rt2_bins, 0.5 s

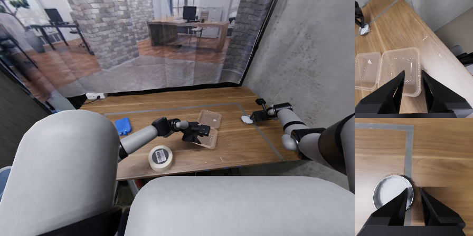R 619 -474 15, 57 7 -82, 14 -99 1, 30. L 400 -63 75, -5 -67 -74, -89 37 -28, 38. Base. Camera 66 59 574, 70 0 -71, 0 -100 0

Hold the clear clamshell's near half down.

0 133 128 130 126 125 131 171 128 128 128 128 128 128 142 128 128 128
